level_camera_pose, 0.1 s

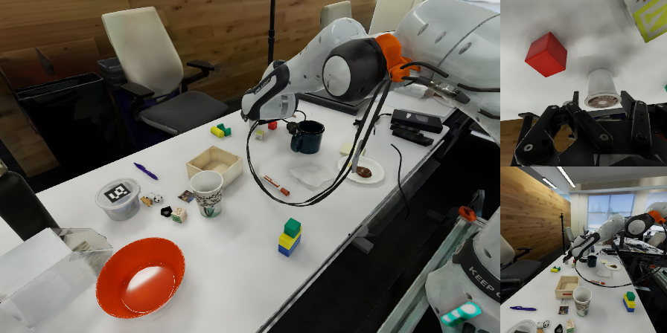R 5 537 1008, -27 80 53, -89 0 -45, 67. Camera 572, -1 63 78, 100 1 0
R501634502473580553411500455067

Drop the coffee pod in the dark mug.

R501634502472579554411500455026
